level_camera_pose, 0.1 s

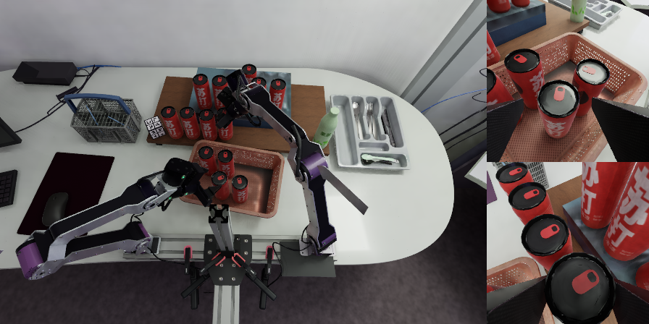R -69 753 592, -46 82 34, 60 0 80, 55. L -102 766 346, 60 64 47, 62 0 -78, 74. Camera 940, 0 88 47, 100 0 0
R483688398454582534560500580055 L475692336560564547562500422074

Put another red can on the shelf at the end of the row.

R483692398455583534560500580014 L475692337560565547562500422074
